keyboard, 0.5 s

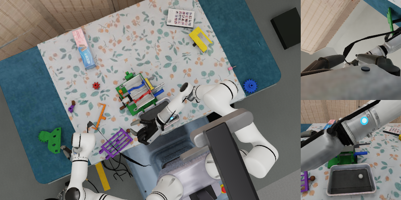R -83 1169 6, -97 -2 23, -19 64 -74, 21, tips -11 75 129, -10 120 136, -17 87 82, -34 86 77, -53 91 74. L -423 1298 -101, -86 37 36, 10 80 -60, 21, tips -5 72 133, -4 118 140, 7 85 85, 25 87 81, 44 93 78. Camera 1385, 0 99 11, 100 0 0

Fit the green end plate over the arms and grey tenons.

R> z6 L> a10 f5 w4 z5 index 0 1 0
